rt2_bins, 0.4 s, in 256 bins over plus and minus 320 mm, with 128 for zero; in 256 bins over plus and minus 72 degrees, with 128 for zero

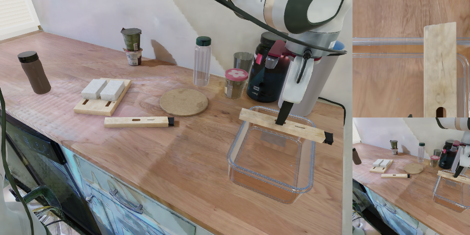R 535 -365 128, 0 0 -100, 100 2 0, 55. Camera 1 -349 468, 68 40 -62, 49 -87 -1

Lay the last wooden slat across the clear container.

0 128 128 128 128 128 128 77
